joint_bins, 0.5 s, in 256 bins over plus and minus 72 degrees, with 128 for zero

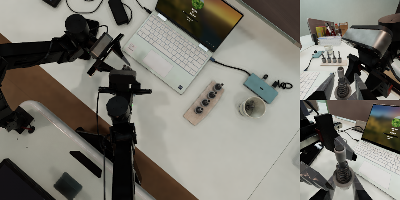R joints 48 111 61 31 11 3, 396 69 126, 77 55 -33, 58 -81 -1, 26. L joints -10 115 61 52 79 4, 393 72 171, 3 -100 0, -100 -3 -1, 34. Camera 294 -110 889, 10 7 -99, 62 -78 0

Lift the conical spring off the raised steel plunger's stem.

128 128 128 128 128 128 0 128 128 128 128 128 128 103
